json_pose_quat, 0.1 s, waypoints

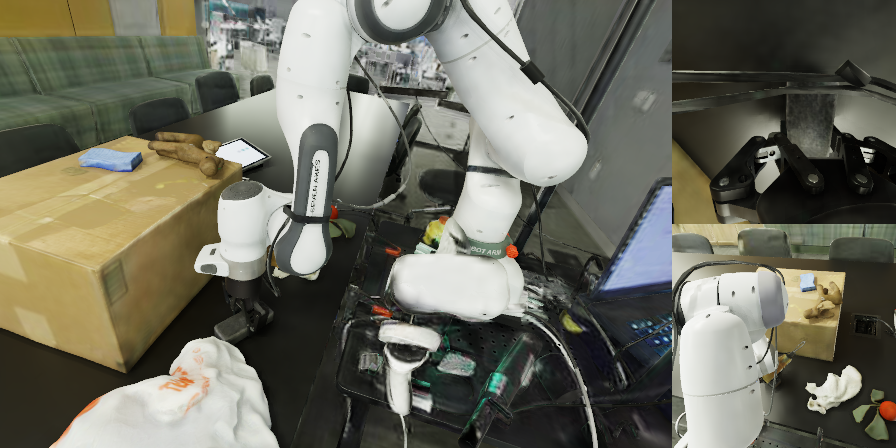R 427 205 15, -1 0 -100, -90 43 1, 51. Camera 162 653 629, 18 -83 -53, -95 -29 14
{"arm": {"position": [0.427, 0.205, 0.015], "rotation": [0.005, 0.533, -0.846, -0.004], "gripper": 0.051}}

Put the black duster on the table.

{"arm": {"position": [0.434, 0.202, 0.011], "rotation": [0.001, 0.543, -0.840, 0.003], "gripper": 0.010}}
